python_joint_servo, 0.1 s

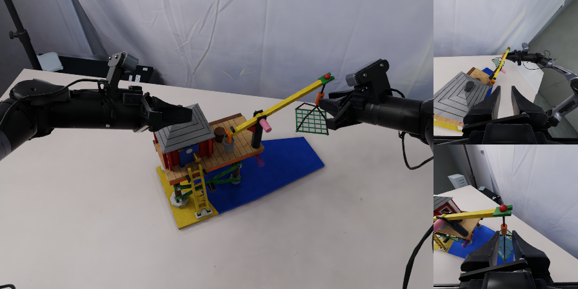R joints -7 116 -89 69 51 -92, 524 -211 228, 60 63 -49, 72 -69 -2, 24. L joints -8 89 -66 -76 53 55, 360 69 314, 42 -83 -36, -61 -55 57, 20. Camera -16 -55 734, 60 10 -79, 16 -99 0
right.servo_j([-0.131, 2.028, -1.561, 1.199, 0.886, -1.614])
right.gripper.move(0.024)
left.servo_j([-0.145, 1.546, -1.153, -1.328, 0.918, 0.967])
left.gripper.move(0.020)

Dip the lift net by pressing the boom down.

right.servo_j([-0.134, 2.010, -1.549, 1.189, 0.900, -1.626])
left.gripper.move(0.021)
